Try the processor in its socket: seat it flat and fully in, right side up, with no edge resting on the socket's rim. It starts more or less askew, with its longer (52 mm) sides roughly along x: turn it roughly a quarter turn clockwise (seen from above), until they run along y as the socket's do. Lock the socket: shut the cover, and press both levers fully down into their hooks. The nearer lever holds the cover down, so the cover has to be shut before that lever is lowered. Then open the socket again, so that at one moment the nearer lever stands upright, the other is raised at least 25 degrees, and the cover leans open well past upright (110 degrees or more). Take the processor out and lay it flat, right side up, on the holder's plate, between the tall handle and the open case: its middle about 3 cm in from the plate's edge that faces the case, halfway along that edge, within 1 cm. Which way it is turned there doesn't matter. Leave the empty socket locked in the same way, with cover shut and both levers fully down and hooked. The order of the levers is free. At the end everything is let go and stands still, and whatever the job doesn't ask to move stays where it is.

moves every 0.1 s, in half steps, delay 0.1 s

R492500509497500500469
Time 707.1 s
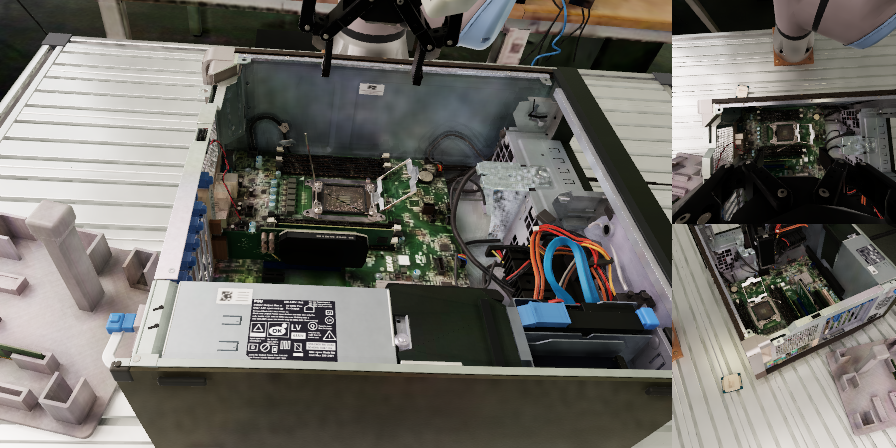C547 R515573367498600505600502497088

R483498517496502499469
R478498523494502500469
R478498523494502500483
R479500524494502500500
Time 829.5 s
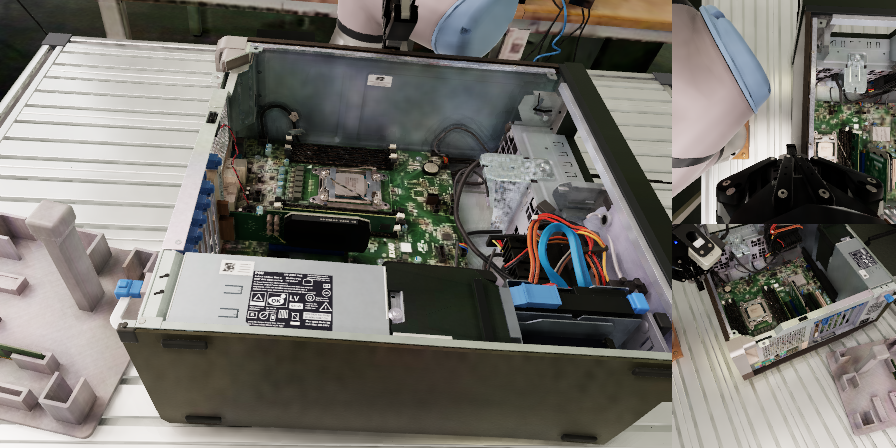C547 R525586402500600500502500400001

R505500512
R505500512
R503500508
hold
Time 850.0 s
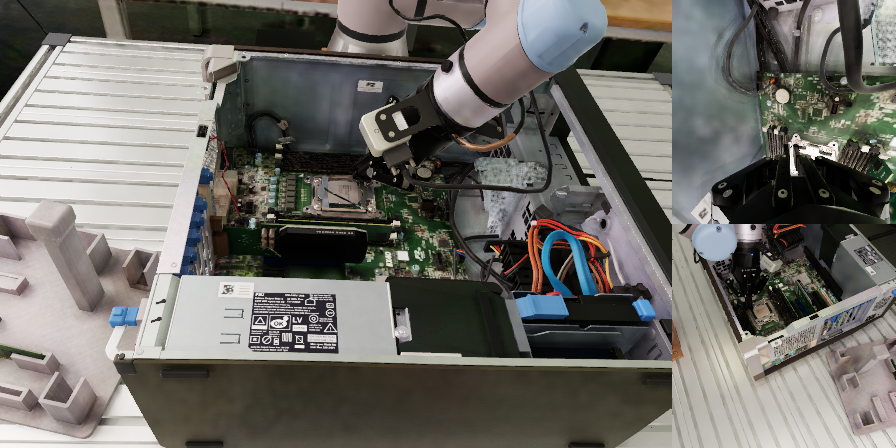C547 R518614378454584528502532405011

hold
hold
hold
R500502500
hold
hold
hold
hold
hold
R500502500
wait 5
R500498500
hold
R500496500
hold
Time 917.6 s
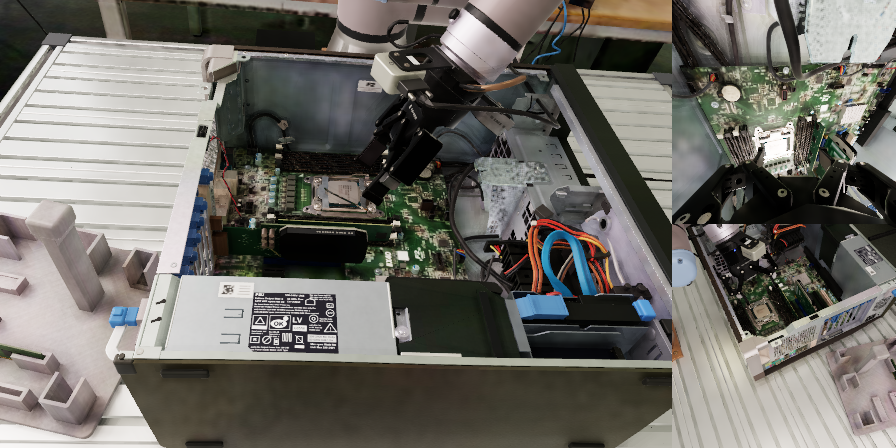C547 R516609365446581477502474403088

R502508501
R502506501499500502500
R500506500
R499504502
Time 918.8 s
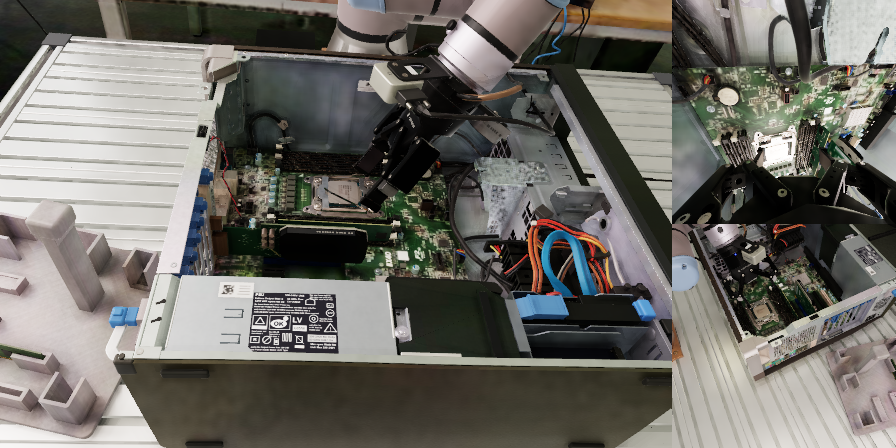C547 R516612365446581477503474404088

hold
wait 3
R502502501
R502504501
R502506501
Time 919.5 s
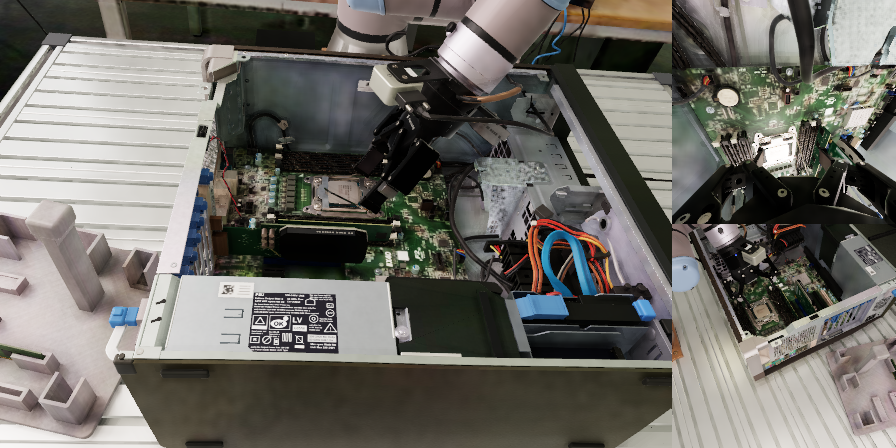C547 R516612365446581477503474404088

R499506502
R499506502
R500506503
R500506503
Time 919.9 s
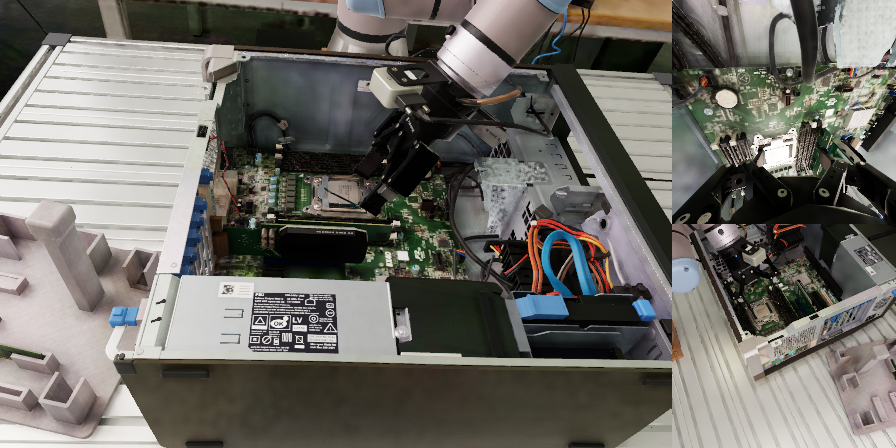C547 R516613365446581476503474404088

R500506503
R500504503
R500504503
R499504502
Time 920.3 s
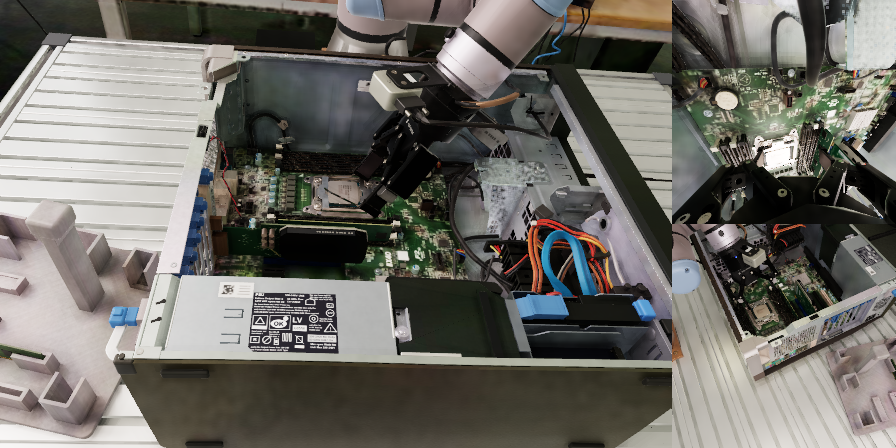C547 R516614365446581477503474404088

R499504502
hold
hold
hold
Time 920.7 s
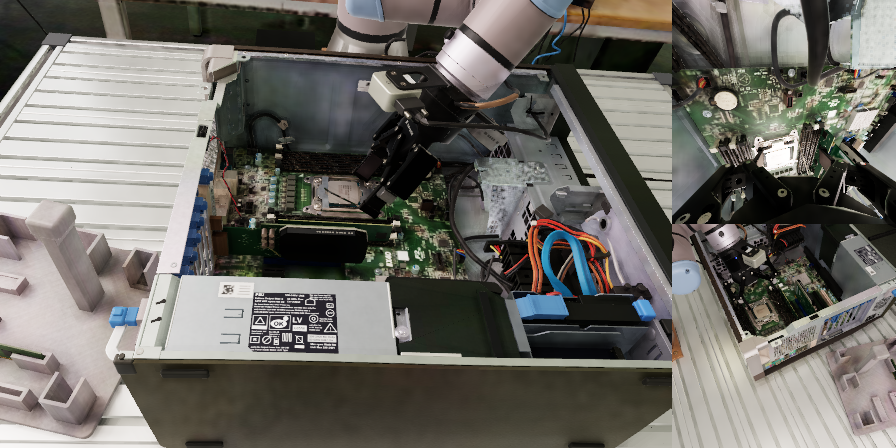C547 R516614365446581476503474404088

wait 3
R500502503
R502502504
R500502506
R502502507
R502502504
hold
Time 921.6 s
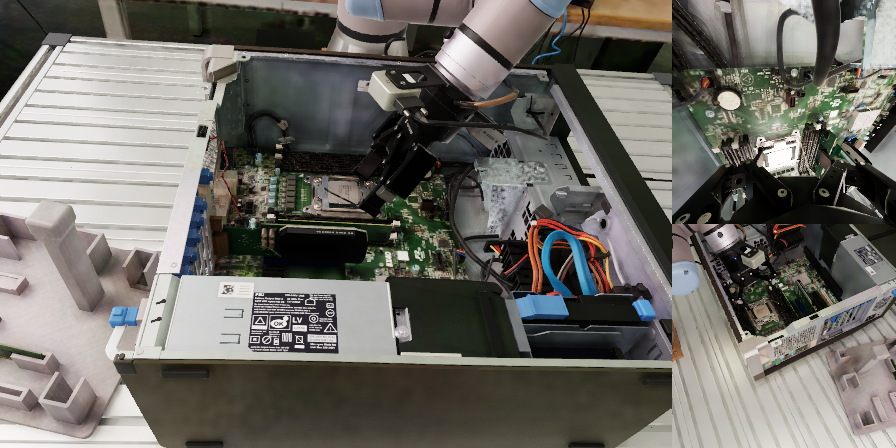C547 R516615366446581477503474404088

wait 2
R500502503
R499502504
R499502504
hold
R500500500
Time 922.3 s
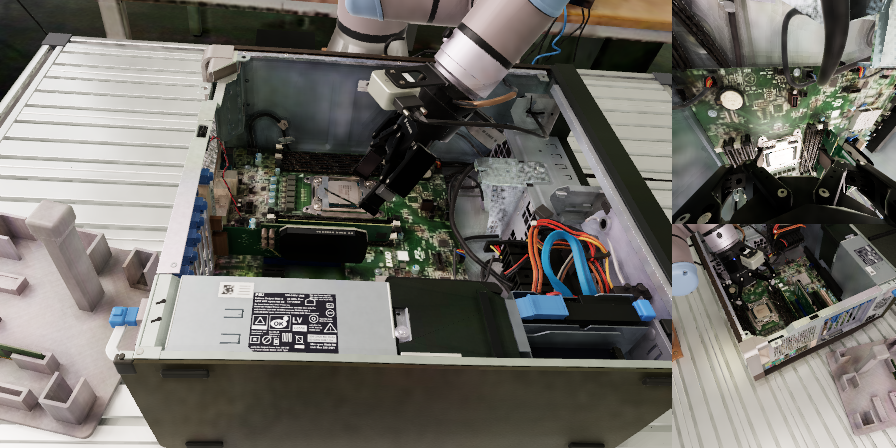C547 R516615366446581477503474404088

R500500500
hold
hold
hold
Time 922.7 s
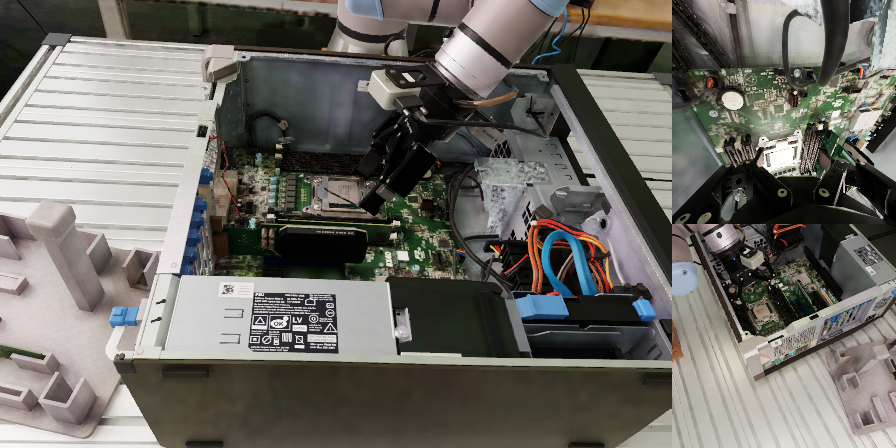C547 R516615367446581477503474403088

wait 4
R498496499
R500492497
R499486492
R499484489
R499490492
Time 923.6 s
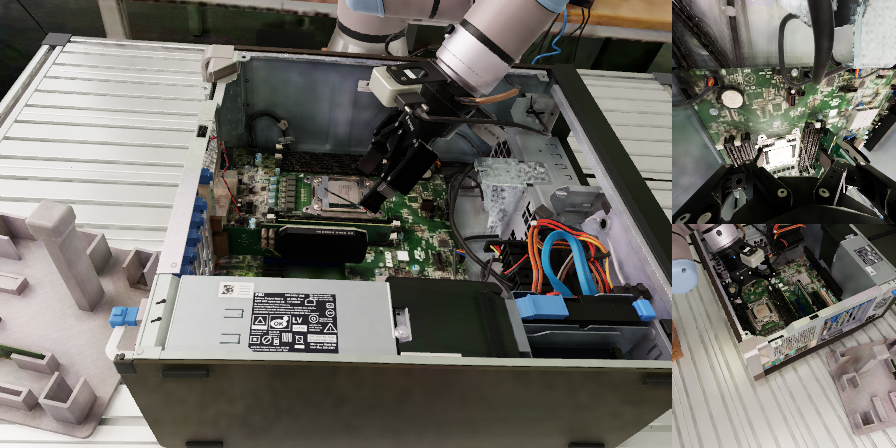C547 R516613366446581477503474403088

R500496497
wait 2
R501502498
R501504498
R503504500
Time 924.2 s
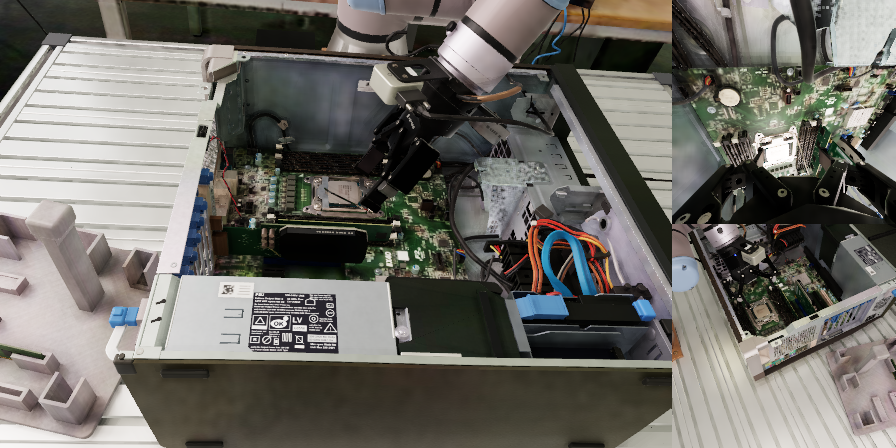C547 R516612365446581477503474403088

R503504500
R503504503
R502506501
R502506501
